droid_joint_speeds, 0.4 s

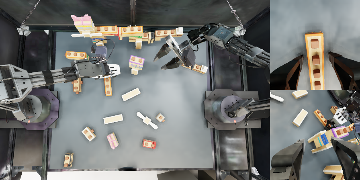R joints -56 5 28 65 71 -157, 193 -117 166, -45 75 -49, 52 67 54, 48. L joints 22 15 23 16 50 -82, 176 132 15, 17 2 -99, 11 -99 0, 49. Camera 0 0 850, 11 -2 -99, 0 -100 2

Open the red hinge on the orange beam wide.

[0.00, 0.00, 0.00, 0.00, 0.00, 0.00, 0.09, 0.01, 0.00, 0.00, -0.01, 0.00, 0.01, 1.00]
